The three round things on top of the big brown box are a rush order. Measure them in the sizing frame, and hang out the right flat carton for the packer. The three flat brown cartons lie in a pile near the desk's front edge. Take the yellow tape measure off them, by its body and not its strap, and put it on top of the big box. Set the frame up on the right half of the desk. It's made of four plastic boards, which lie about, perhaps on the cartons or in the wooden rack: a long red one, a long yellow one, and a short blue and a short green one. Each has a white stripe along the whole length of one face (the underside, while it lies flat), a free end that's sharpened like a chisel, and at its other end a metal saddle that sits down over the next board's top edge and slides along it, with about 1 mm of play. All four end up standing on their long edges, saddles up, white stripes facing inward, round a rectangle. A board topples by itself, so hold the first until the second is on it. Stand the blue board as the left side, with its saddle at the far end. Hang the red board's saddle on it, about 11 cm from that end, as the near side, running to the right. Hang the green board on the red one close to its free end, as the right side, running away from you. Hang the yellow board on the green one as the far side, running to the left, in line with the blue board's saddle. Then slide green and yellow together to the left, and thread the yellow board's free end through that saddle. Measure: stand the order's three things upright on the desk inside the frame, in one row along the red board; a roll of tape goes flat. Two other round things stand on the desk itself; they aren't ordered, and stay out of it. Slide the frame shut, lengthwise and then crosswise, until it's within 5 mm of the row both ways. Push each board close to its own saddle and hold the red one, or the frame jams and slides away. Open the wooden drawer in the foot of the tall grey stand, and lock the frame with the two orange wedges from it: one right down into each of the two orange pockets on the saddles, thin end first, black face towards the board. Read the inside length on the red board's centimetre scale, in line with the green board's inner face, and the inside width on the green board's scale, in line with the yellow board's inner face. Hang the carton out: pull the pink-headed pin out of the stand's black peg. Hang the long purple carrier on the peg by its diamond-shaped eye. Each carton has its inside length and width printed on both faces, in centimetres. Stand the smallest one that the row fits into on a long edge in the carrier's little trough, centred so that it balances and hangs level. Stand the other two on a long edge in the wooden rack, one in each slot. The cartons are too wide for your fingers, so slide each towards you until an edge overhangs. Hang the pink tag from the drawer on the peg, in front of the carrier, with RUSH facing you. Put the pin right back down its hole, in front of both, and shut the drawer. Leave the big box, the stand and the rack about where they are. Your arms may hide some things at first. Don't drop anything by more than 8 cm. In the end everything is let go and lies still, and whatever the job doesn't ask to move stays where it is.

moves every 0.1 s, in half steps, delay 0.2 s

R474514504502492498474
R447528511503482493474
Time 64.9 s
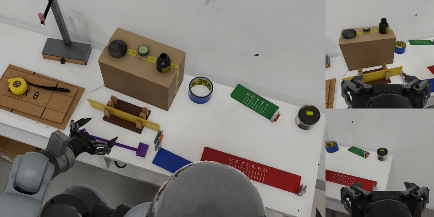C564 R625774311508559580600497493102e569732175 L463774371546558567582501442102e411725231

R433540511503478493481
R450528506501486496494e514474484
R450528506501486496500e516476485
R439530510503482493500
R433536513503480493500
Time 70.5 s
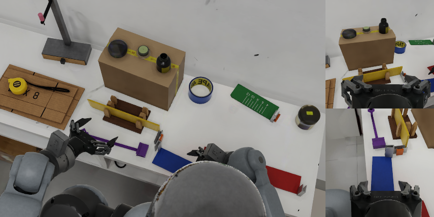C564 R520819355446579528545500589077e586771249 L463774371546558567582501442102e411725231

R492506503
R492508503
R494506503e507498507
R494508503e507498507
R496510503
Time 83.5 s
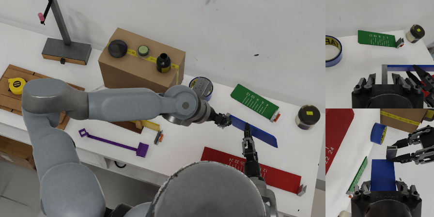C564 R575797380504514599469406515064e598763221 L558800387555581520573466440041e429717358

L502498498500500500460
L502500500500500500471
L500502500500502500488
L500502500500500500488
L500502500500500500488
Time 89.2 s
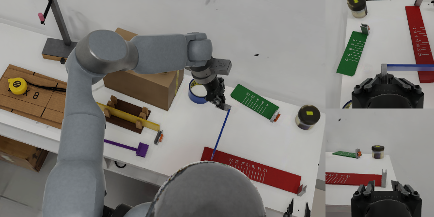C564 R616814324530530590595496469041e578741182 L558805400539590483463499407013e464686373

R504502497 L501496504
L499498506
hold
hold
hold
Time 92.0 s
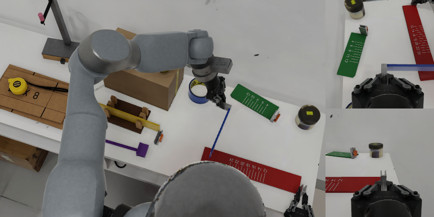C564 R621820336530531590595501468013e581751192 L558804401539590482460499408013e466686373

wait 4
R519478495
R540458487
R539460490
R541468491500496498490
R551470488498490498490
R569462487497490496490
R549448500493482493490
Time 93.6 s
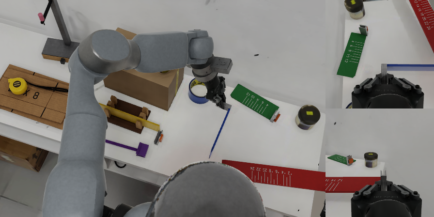C564 R637802335513538592599495488013e602738187 L558804401539590482460499408013e466686373

R484442541491464481490 L500526500
R473454543491466481490 L498534500
R469456544493466481490 L496532503
R458464543493466481490 L499530504
R456470544492466479490 L499532504500498500490
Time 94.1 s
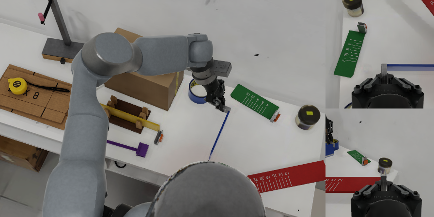C564 R633791343492546588596481519013e620729193 L558809401539590482460499408013e467689373

R450474543492466479490 L498520502
R450476541492466479490 L499508504
R448478539492468479490 L501498504
R448480539492468479490
R443482536492468479490
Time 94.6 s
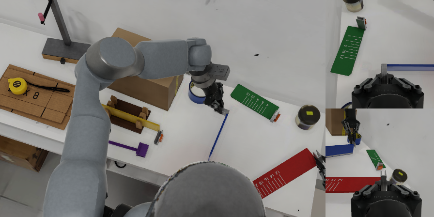C564 R621785353476556579582467548013e634724205 L558814401539590482460498408013e468692373

R447482535492468479490
R447482533492468479490
R449482535494468479490
R446484531494468479490
R446488529492468479490
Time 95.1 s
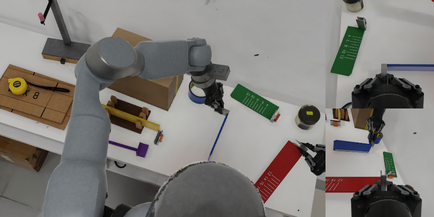C564 R608783360467568566557459571013e641725221 L558814401539590482460498408013e468692373

R448488527492468479490
R449488525494468479490
R453490522494470479490
R453492520494468479490
R452494516494468479490
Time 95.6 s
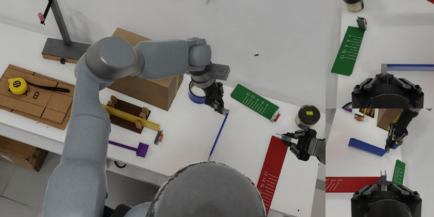C564 R595781365465579550525456586013e643730241 L558814401539590482460499408013e468692373

R454496514494468477490
R453496512494468477490
R455496511494468479490
R457500509494468479490e502472575
R461504506496468476490e504462574
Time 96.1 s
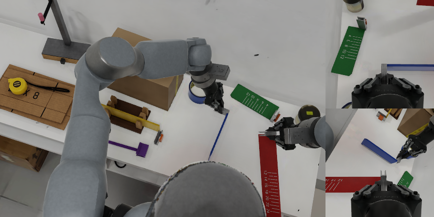C564 R583781368470588536491460591013e642731260 L558814401539590482461499408013e468692373

R464506502496468476490
R462506500496468476490
R462508500496468476490e493464568
R462510500498468476490e495454568
R469514499498468474490
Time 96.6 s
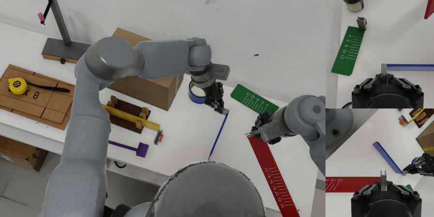C564 R573783368480595525458469585013e640726278 L558814401539590482461499408013e468692373

R467518495498468474490
R465520496500470476490e479464560
R465522494500470476490e482456562
R471524495502468473490
R469528495502468473490
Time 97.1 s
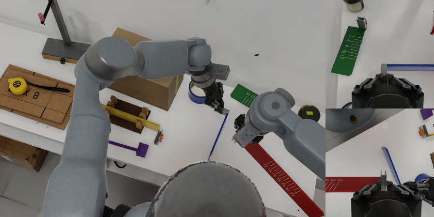C564 R564787367495598521431481570013e636718294 L558814401539590482461499408013e468692373

R466532491502470473490e462466563
R466534493503472471490e455456570
R473538498504476473490
R476542500501480480490
R482538499500486486490e462478541
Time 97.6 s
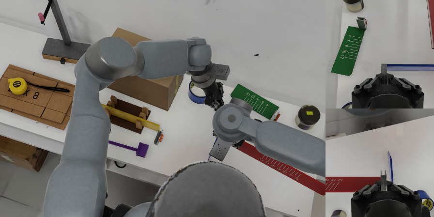C564 R556795365512596524413498549013e627711308 L558814401539590482461499408013e468692373

R492522499501494492490e477460532
R501514506
R503518508
R499522504e486478516
R499518504e485470519
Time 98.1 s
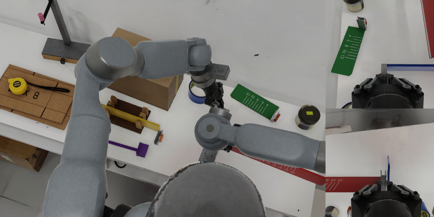C564 R552802365517595526409505541013e619707316 L558814401539590482461499408013e468692373

R504510510
R503510506
R501512504
R499512504e488480512
R501512504e486476514 Le498510498
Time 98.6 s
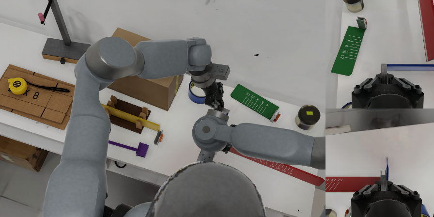C564 R551806365518595526409505542013e617704319 L558814401539590482461499408013e468692373

R505504505 Le498510498
R505502503 L499504496
R503500504 L499504496
R503498504 L499504496
R504498501 L498504498
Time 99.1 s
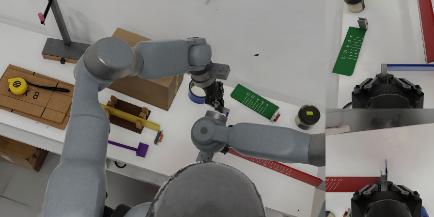C564 R550808366518595526409505541013e615702321 L558813401539590482461499408013e467693373

R502498502 L498504498
hold
R505500503
R505500503 L499502496
R502500502
R502500502
R504500501
R504500501
R503500504
R503498504
R502498502
R502500502
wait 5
R499500504500498498490
R495500507
R493500509498498500490
R493500509
R495502507e491488508
R494506503e493488507
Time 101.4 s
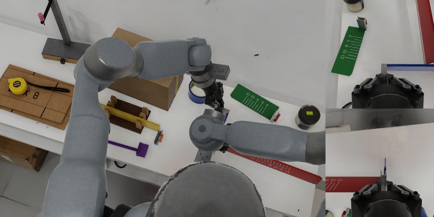C564 R550808367518595525409506540013e614701322 L558813401539590482461499408013e467693373

R502508502
R502508502
R500510500
R500510500
R500510500
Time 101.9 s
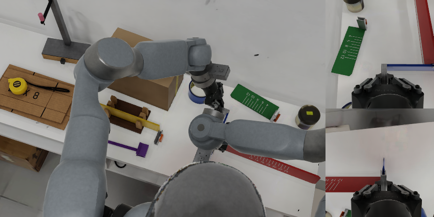C564 R549809368518595525409506540013e612701322 L558813401539590482461499408013e467693373

R500510500
R500510500
R500510500500498502490
R500512500503498504490
R502512500503500506490
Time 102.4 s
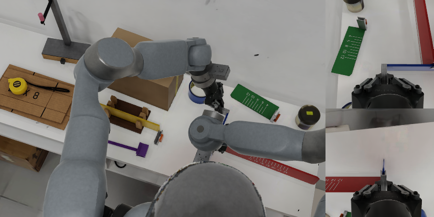C564 R549812368517595525409506540013e612702322 L558814401539590482461499408013e467693373

R499510496
R502508498501500506490
R500510498503500508490
R502508498
R499506496
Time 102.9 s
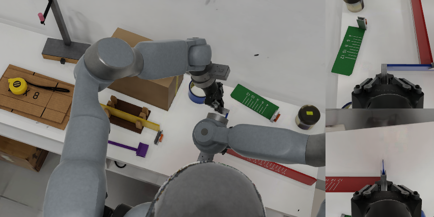C564 R549814368513595528408501540013e614703321 L558814401539590482461499408013e467693373

R501504496
R501504496
R501504496
R501504496
R501504496
R501502496
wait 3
R502502498498500500528 L500500502500500500528
R500502498498500500528 L500500502500500500528
R500500502500500500523 L498502502500500502523
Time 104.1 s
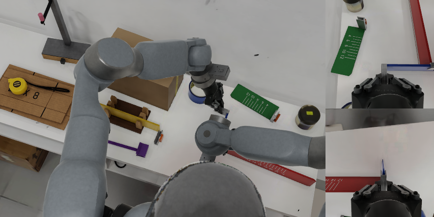C564 R549815368512595528408499540015e616704320 L558814401539590482461498408015e467693373

R499498504502500500507 L498502502500500502507
R499498504 L498502502
R497496505 L494502503
R497496505 L494502503
R497496505 L496502503
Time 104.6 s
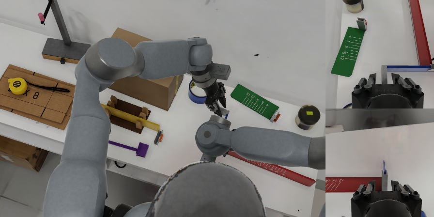C564 R549815367512595528408500540039e616703319 L559813401539590482460498408039e467692373

R497496505 L496504503
R493468497 L483474507
R490440487 L470446513
R504432497504500499500 L451430512502498500485
R524440508508502499500 L439434498502498498485
R546466523510504496500 L432450483504500497488e405468489
R556488533511504494500 L436462478504500497500e408478485
R563500536511506494500 L442466469501500496500
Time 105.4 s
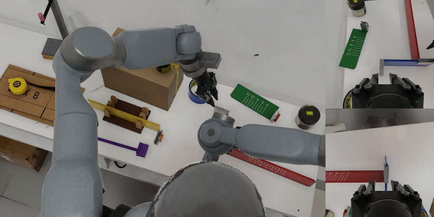C564 R552804367513594531409500541039e620698318 L549799403540590483462500408026e455683372

R545500525508504497500 L462474480
R547502527509506494500 L455482483502498498500
R552504534513506494500 L440484481504498497500
R565506536515508491500 L424482484504498497500
R547504525509506494500 L453488483
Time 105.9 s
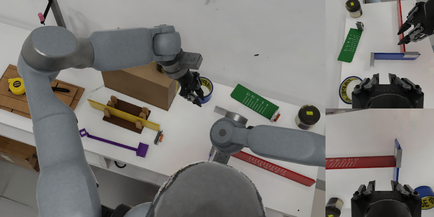C564 R564803374519590538410500544039e624695315 L536791398544589486463503407024e437679368

R543506525509506494500 L451496486502500498500e445510475
R554508534515506491500 L437500486501500496500e434514466
R564512532516508489500 L423502486
R546510519509506494500 L449504488
R544512521509506494500 L448508494500502498500
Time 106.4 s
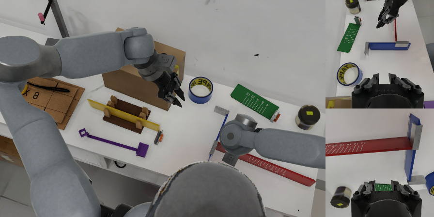C564 R578805382527584548413501549039e626696313 L520788396547588488464506407024e420678360

R555512527513506492500 L437514496499502496500
R565518526513508492500 L419522499499498496500e447522460
R548512519509506494500 L445516499e463520472
R548512521509506494500e512526484 L445518501498500498500
R555514525511504494500e513532480 L440518506497502494500
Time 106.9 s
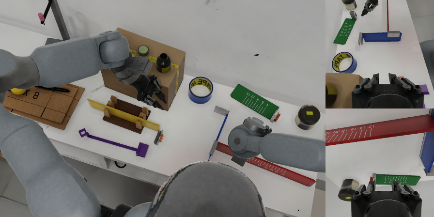C564 R590808388535577554416501554039e628698312 L505790394549586487464507407024e409680352

R567520524511508492500 L419528511497500496500
R548512519507506495500 L438524508
R520506509 L443520509500498498500
R505500503e506514489 L435520509
Re508518487 L418526509498498498500
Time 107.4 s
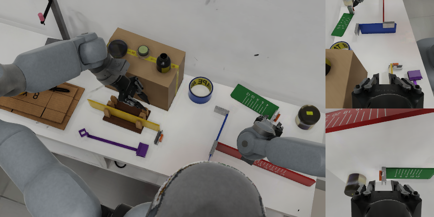C564 R602811393541570558418501557039e629703309 L493793395553583484462507408024e404683347

L442520505e485520482
L450518506498498500500e485518484
R500496502 L458514505500498498500
L458514505
L464514502
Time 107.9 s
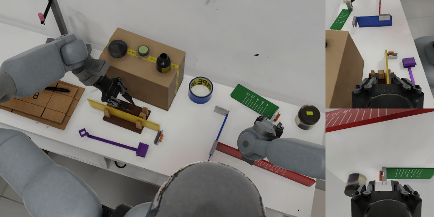C564 R602811393541570558418500557039e630705307 L479797397556582484462507408024e400686343

Re505514491 L470512501500498500500
Re504516489 L474512500
L476512500
L482510499
L481510497
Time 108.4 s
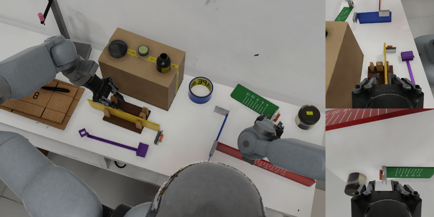C564 R602811393541570558418500557039e631707306 L473798398557581485463508407024e398686342

L479510497
L479510497498498500500
L484508499
Re501510494 L487508496
Re501510494 L493506497
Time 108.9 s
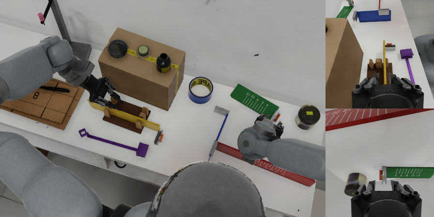C564 R602811393541570558418500557039e631707306 L470799398557580485464508407024e398687341

L495506497
L495506497
L495506497
L495506497
L495504497
L496502499
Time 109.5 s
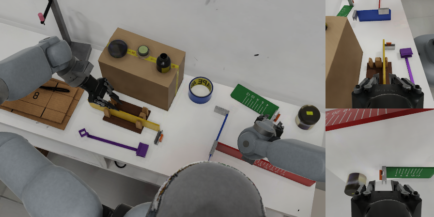C564 R602811393541570558418500557039e631708305 L469800398557580485464508407024e398687341

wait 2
R508520513 L510522496
R516534524 L521538492
R518536525 L524542488
R513522516 L513524494
R508516513 L510520496
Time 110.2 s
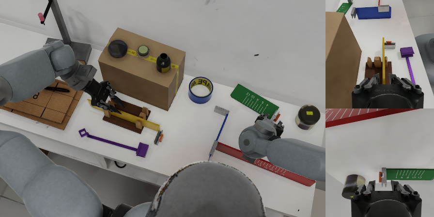C564 R604815396541570558418500557039e630710305 L472805397557581485465507407024e399688343

R508516513 L512518498
R509516515 L513518496
R506514513 L512514496
R504510510e497514496 L510514498
R503510508e499512496 L508512499
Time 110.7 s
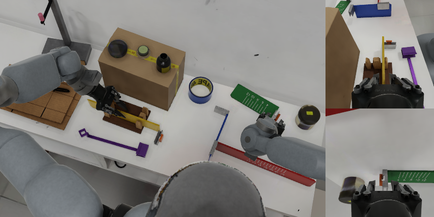C564 R606819399541570558418501557039e628713306 L475809396557581485464507407024e402689345

R505510507 L506510499
R508508509 L506508499
R503508508 L508510499
R503506506 L506506499
R500502502 L504502499
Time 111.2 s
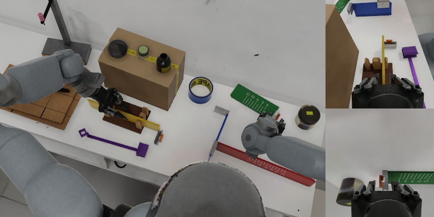C564 R608821401541570558418501557039e627715306 L476812396557581485464507407024e403690346

R498500502
R498500502500500502461 L502500500500500500476
R498500502500500502461 L502500500500502500476
R498500500500500500472 L502500500500502500485
R500500500500500500480 L502500500500500500495
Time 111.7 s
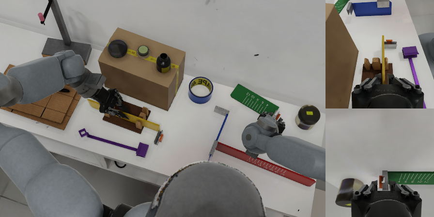C564 R608822401541570558418500557024e627715306 L476813395557581485464507407011e403691347

R500500500500500500480 L502500500500500500495
R500500500502500500480 L502500500500500500495
hold
hold
hold
hold
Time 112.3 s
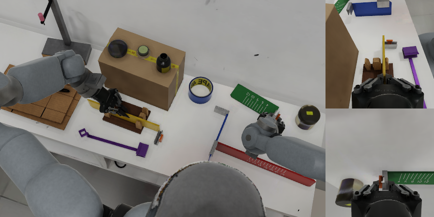C564 R608822401541570559418500557021e628715306 L477813395557581484464507407006e403690347

R502454498498500502490 L502462500
R501408494497502505490 L500422500
R503400483497508519490 L504400501
R498422464493510530490 L511400502501504496495
R506446452489512532490 L530414497510512488495
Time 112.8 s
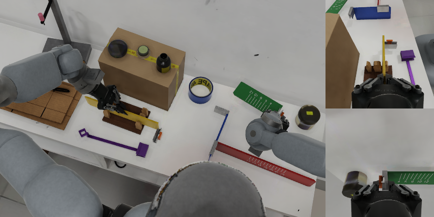C564 R608812399540573556419499559021e632710303 L476804395556581484465506407006e400688343

R505452457491512530490e547484438 L542428497517518483495e477502471
R502468475495508521490e529496457 L533454493512514486495e487508480
R503478469495510521490 L544476485514512484495
R499480456492512526490 L557492475519512481495
R505478467495510519490 L552494471516510485495
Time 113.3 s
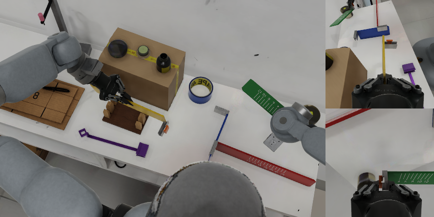C564 R610801389527584547427486567021e643703291 L482787394561578485457517411006e395686337

R503482467497510519490 L552500469516508485495
R501488455496512523490 L557506466519508483495
R507488458497512521490 L552510461515508483495
R507490454498514523490 L554508461517508481495
R507494442498516527490 L557510462523508480495
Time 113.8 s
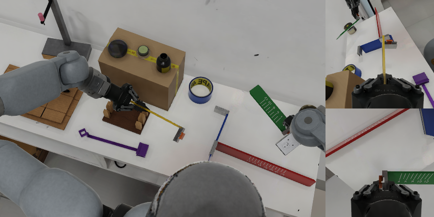C564 R610798377513591539439476576021e649701278 L496788388572569493454539420006e392687334

R511496456499512518490 L543508465514506486495
R515494453499514520490e513504433 L541504465515504483495
R513490445501518528490e512502415 L549502468527504479495e494518491
R533488440499524531490 L549502451529508477495e494520491
R530484448497522531490 L544494460529506477495
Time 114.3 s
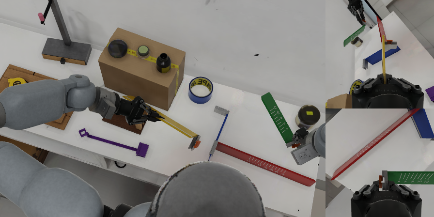C564 R612797364498593536455467583021e654700262 L508790381581558502458561432006e392689333

R530480461497522531490 L536490470529504477495
R533482468495522531490 L531490467529506479495
R530486475495522529490 L524488472529506481495
R529488481493522530490 L520484476531504481495
R522494484491520530490 L517482481531504481495
